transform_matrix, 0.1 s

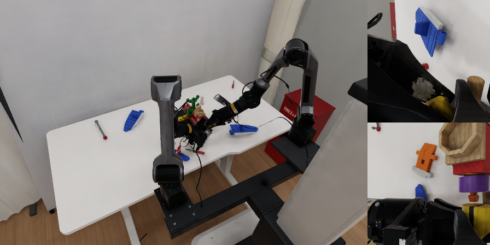R 240 -6 115, 32 67 -67, 4 -71 -70, 26. L 228 8 78, 4 -87 -49, -6 49 -87, 25. Camera -392 449 840, 66 -33 -68, -45 -89 0
right matrix: 0.945 0.042 0.324 0.240 -0.199 -0.713 0.672 -0.006 0.259 -0.700 -0.665 0.115; gripper: 0.026
left matrix: -0.997 -0.057 0.042 0.228 -0.065 0.491 -0.869 0.008 0.029 -0.869 -0.493 0.078; gripper: 0.025

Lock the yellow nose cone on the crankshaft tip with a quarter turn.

right gripper: 0.014
left matrix: -0.998 -0.039 0.051 0.228 -0.063 0.495 -0.866 0.005 0.009 -0.868 -0.497 0.077
